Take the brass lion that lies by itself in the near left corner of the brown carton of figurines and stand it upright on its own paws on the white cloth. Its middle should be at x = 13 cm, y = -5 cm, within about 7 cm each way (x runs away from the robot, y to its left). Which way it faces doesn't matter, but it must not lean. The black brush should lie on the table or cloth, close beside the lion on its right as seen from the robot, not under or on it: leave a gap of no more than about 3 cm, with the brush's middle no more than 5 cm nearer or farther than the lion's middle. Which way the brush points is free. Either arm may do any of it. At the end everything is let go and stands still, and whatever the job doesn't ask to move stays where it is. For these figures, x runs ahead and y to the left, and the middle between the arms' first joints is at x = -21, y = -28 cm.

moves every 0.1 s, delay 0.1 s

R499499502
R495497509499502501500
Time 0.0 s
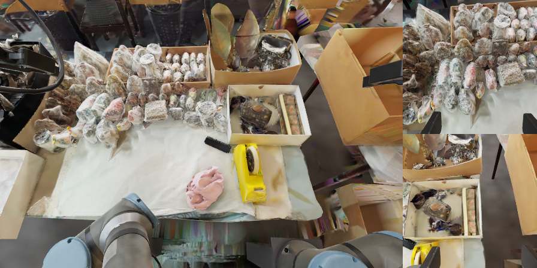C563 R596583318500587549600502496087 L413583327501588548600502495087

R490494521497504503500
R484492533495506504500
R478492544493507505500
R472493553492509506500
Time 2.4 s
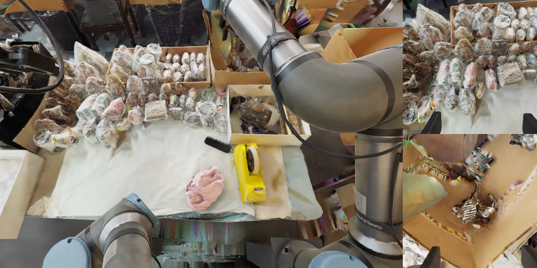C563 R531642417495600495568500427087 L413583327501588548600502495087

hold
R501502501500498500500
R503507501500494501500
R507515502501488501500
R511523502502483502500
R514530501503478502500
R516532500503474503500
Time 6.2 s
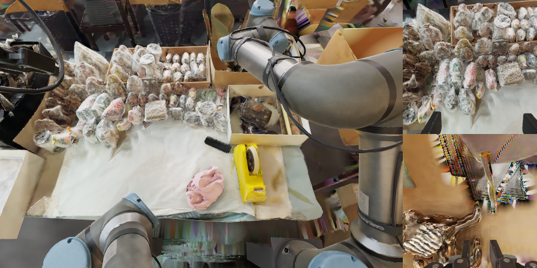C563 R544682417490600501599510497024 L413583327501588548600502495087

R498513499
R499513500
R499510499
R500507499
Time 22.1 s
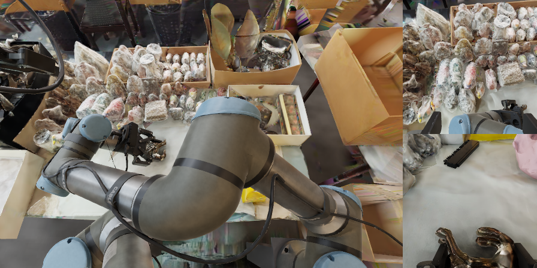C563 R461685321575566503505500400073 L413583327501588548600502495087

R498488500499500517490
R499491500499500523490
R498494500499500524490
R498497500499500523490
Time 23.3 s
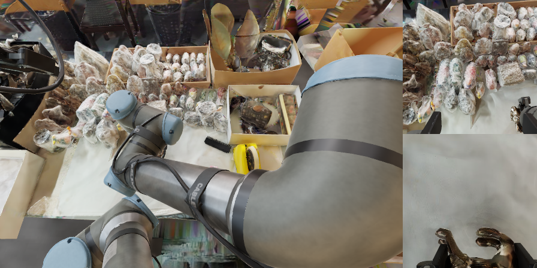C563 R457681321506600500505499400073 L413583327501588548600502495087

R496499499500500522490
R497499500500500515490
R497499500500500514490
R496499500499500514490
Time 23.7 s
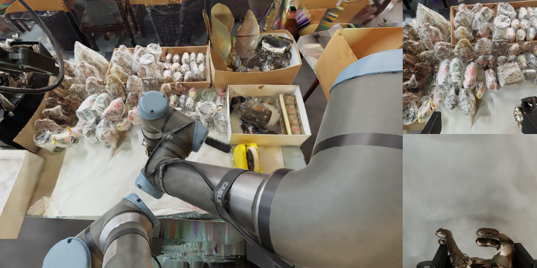C563 R456681321482598499505500400073 L413583327501588548600502495087

R497501499499500515490
R497500500499500515490
R497501500500500515490
R498502500500500515490
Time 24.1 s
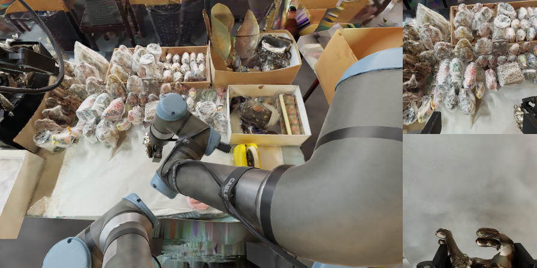C563 R454681321464593498504500400073 L413583327501588548600502495087

R497502499499500514490
R498502500499500514490
R497502499499500515490
R498502499500500511490
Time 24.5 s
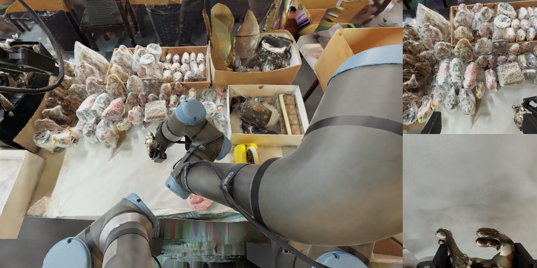C563 R453681321447585498505500400073 L413583327501588548600502495087

R499502499499500505490
hold
hold
hold
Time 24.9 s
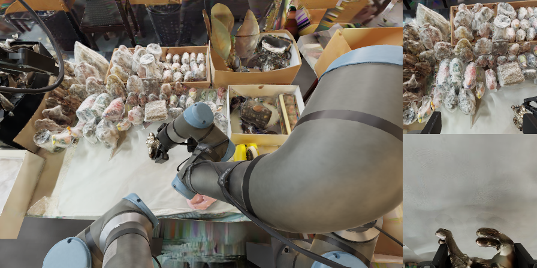C563 R453682321441581497505500400073 L413583327501588548600502495087

hold
R500504500499499500490
R500507500499497499490
R500508500499497499490
R500506500
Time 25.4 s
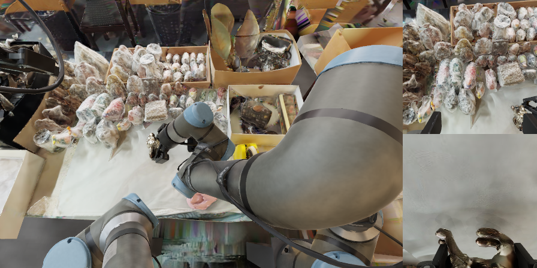C563 R453683321442581495506499400073 L413583327501588548600502495087

R501505500
R500504500
R500503500
hold
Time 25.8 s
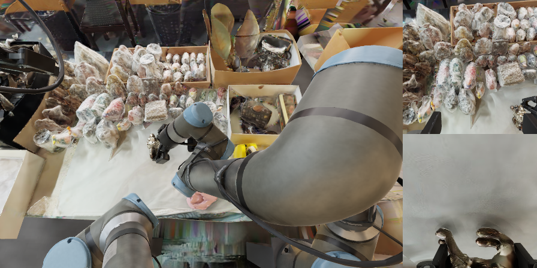C563 R453685321442581494507498400073 L413583327501588548600502495087

R500500500500500500515
R500500499500500500515
R500500499500500500515
R500500500500500500507
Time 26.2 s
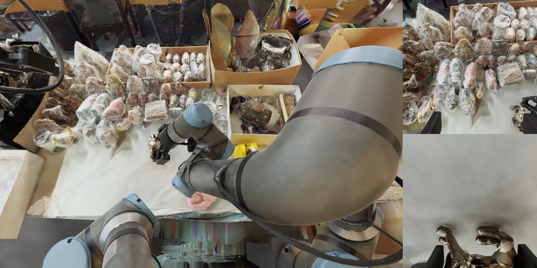C563 R453685321442581494507498400084 L413583327501588548600502495087

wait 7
R505497500
R510493501
R514491501
R514490501
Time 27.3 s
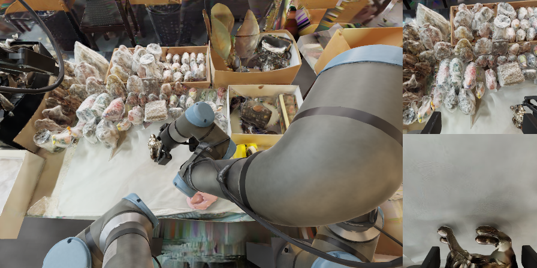C563 R455684321442581495507498400088 L413583327501588548600502495087

R514491500
R514490501
R514491501
R514491501
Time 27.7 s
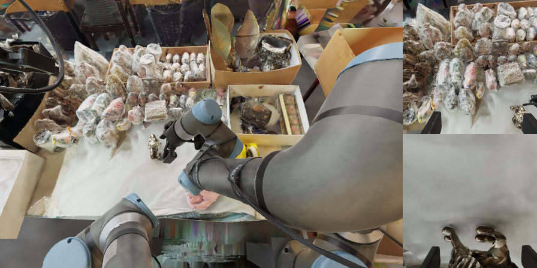C563 R460681321442581495507498400088 L413583327501588548600502495087

R510494500
R505497500
hold
hold
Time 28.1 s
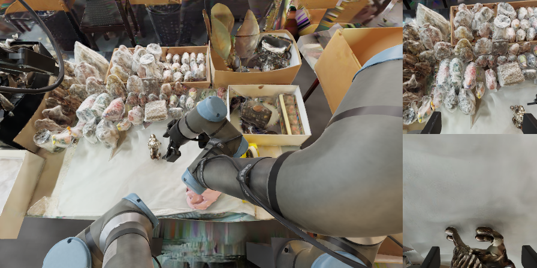C563 R463679322442581494507498400088 L413583327501588548600502495087

hold
R502499501499500499500
R507498504499503497500
R515497509498506493500
R524495513498510489500
R533493515498513485500
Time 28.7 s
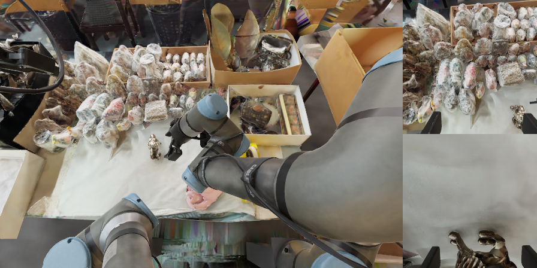C563 R467678323447584495503496400088 L413583327501588548600502495087

R541489516498515483500
R549487515499516481500
R555483513499516480500
R559481510500516480500
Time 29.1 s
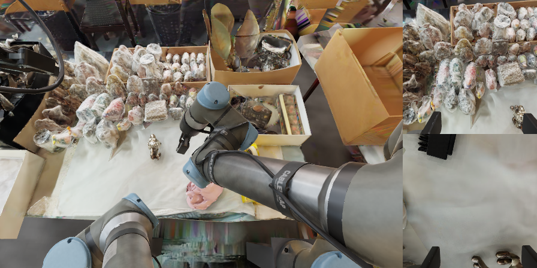C563 R482675329466594501484495401088 L413583327501588548600502495087

R561478508500515481500
R559477505501514482500
R555477503501512483500
R547479501502510486500
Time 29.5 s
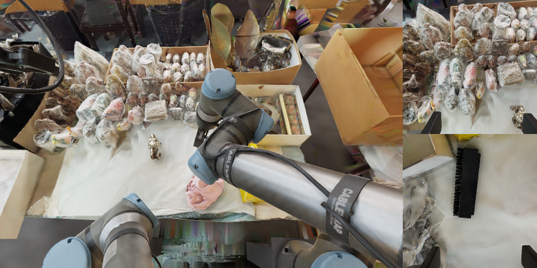C563 R504667331490599506466502406088 L413583327501588548600502495087

R537483500502507489500
R523489500501505494500
R511496500500502497500
R502498501
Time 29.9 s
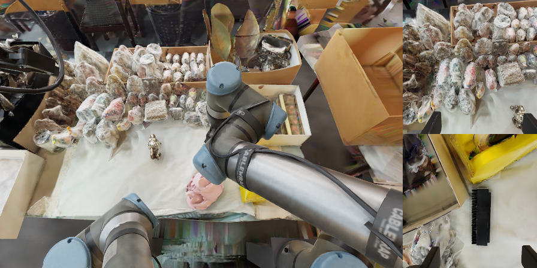C563 R516662331503600507458508409088 L413583327501588548600502495087

hold
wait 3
R497514498
R494541493
R494553490500501500500
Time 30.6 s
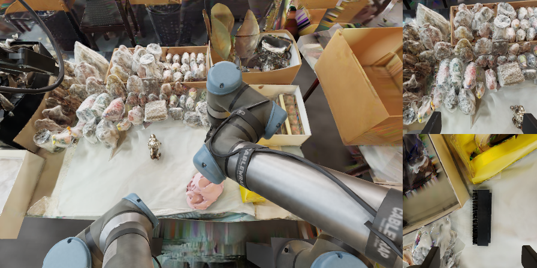C563 R515664331503600508458508410088 L413583327501588548600502495087

R497536492
R500512497
hold
hold
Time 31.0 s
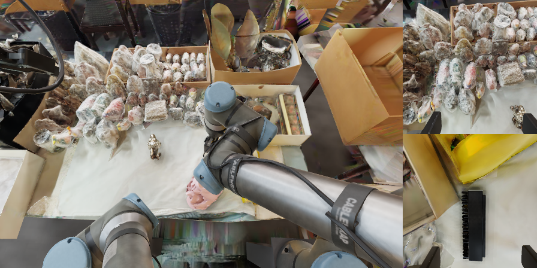C563 R514675329503600508458508410088 L413583327501588548600502495087

hold
R502506502500501499466
R503511504500501500466
R504515506500501500469
R504514506500500500486
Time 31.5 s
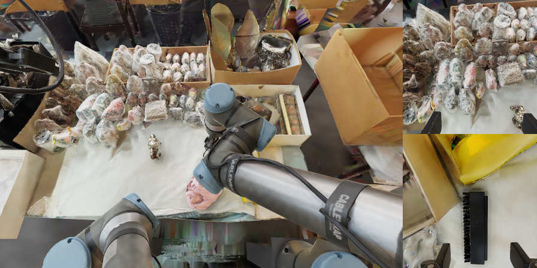C563 R515677329504600508457509410061 L413583327501588548600502495087

R503515504
R503515503
R502516502
R502515501
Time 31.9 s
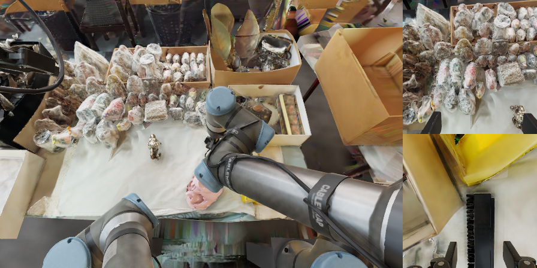C563 R516683331504600508457509410054 L413583327501588548600502495087

R501510500
R501509500
R500508500
R500511500
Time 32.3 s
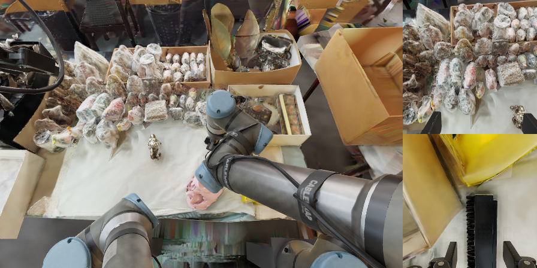C563 R516686331504600508457509410054 L413583327501588548600502495087

R501510500
R501507500
R501503500
R500500500500501500460
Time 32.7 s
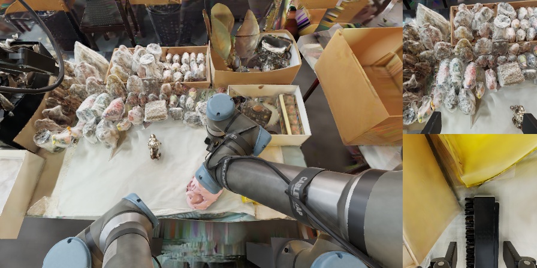C563 R516689331504600508457509410054 L413583327501588548600502495087

R500500500500501500460
R500500499500501500461
R500500500500500500477
R500500500500500500477
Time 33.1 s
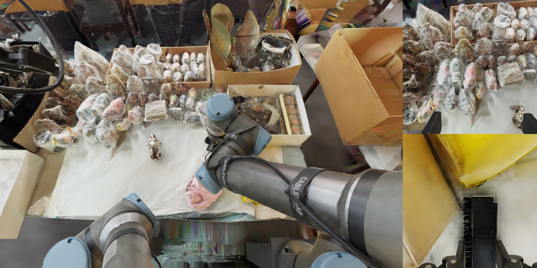C563 R516689331504600508456509411035 L413583327501588548600502495087

R500500500500500500477
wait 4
R500495500
R500490500
R500486500
R499485500
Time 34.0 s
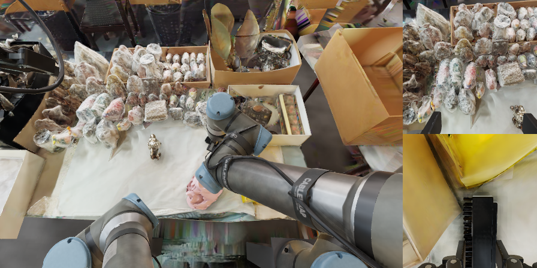C563 R516687331504600508456509411035 L413583327501588548600502495087

R499485500
R499484501
R499490501
R499495501
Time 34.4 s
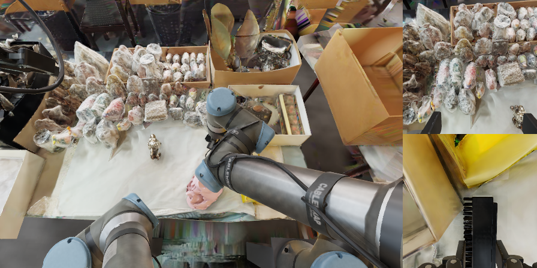C563 R516683331504600508456509411035 L413583327501588548600502495087

hold
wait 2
R474499497500495500490
R419499484500486500490
R369501465500477500490
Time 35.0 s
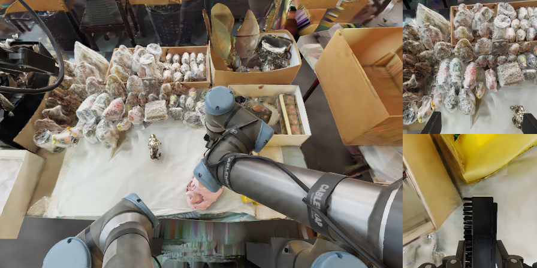C563 R511682330504600508459509409035 L413583327501588548600502495087

R402502470500483500490
R434503473500488500490
R477502489499496500490
R481502491500497500490
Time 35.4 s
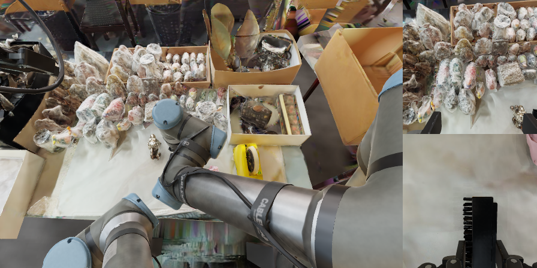C563 R478682320502600509478509403035 L413583327501588548600502495087

hold
hold
hold
hold
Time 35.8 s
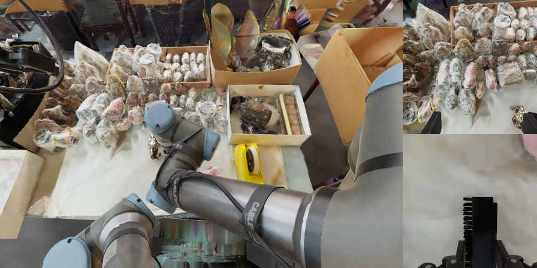C563 R476682319502600509479509403035 L413583327501588548600502495087

R500506499
R500512499
R500511500
R500510500
R500510500
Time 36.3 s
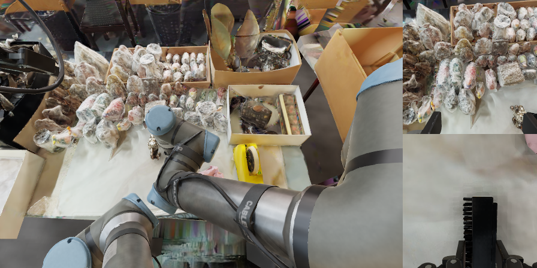C563 R476685319502600509479509403035 L413583327501588548600502495087

R501509500
R501507500
R500506500
R500505500
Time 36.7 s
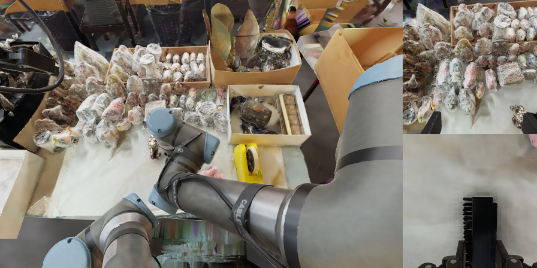C563 R476688319502600509479509403035 L413583327501588548600502495087

R500503500
R500501500500500500521
R500500500500500500521
R500500500500500500521
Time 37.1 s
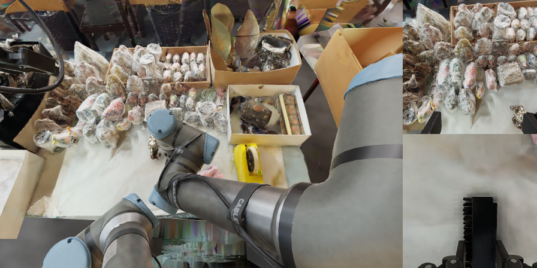C563 R476689319502600509479509403040 L413583327501588548600502495087

R500500500500500500511
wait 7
R500494500
R500488500
R500483500
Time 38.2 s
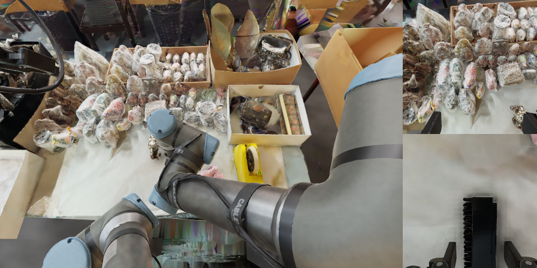C563 R476688319502600509479509403056 L413583327501588548600502495087

R500483500
R500483500500500500514
R499482501500500500514
R499488501500500500512
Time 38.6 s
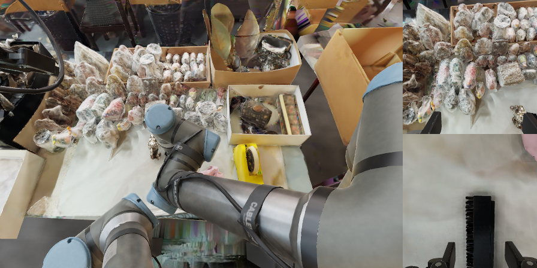C563 R476682319502600509479509403064 L413583327501588548600502495087

R499494501
hold
hold
R500490502
R502466507
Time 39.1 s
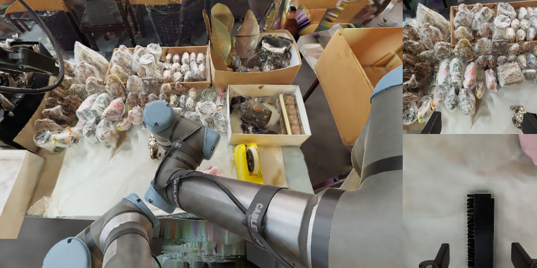C563 R476680319502600509479509403070 L413583327501588548600502495087

R506435512
R511415514
R515416511
R514439506
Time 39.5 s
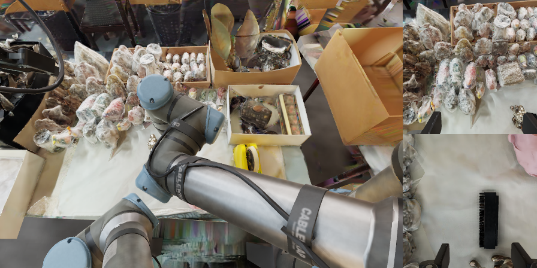C563 R479658323502600509479509403070 L413583327501588548600502495087

R508470502
R502492500
hold
hold
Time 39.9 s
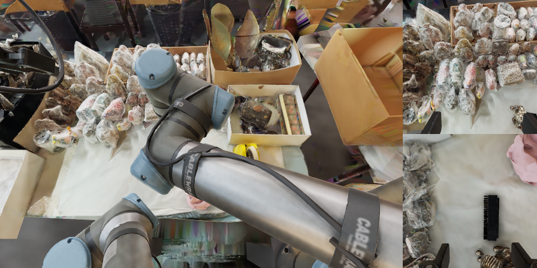C563 R481647324502600509479509403070 L413583327501588548600502495087

hold
hold
hold
hold
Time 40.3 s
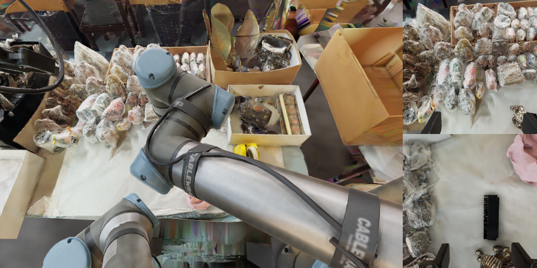C563 R481647324502600509479509403070 L413583327501588548600502495087

hold
hold
hold
hold
